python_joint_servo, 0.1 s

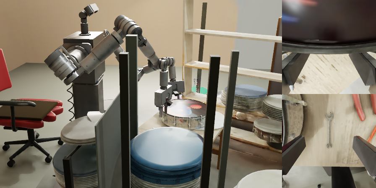R joints -139 -113 134 -84 -27 -48 -92, 479 -82 123, 1 1 -100, -40 -92 -2, 60. L joints -122 -83 125 -94 -32 101 25, 548 258 53, 11 -25 -96, -92 -39 0, 49. Camera 525 -1774 861, -10 93 -34, 99 11 0
right.servo_j([-2.429, -1.978, 2.345, -1.470, -0.474, -0.837, -1.611])
right.gripper.move(0.060)
left.servo_j([-2.121, -1.448, 2.179, -1.649, -0.564, 1.768, 0.438])
left.gripper.move(0.049)

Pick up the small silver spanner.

right.servo_j([-2.439, -1.995, 2.341, -1.504, -0.493, -0.779, -1.576])
right.gripper.move(0.021)
left.gripper.move(0.080)
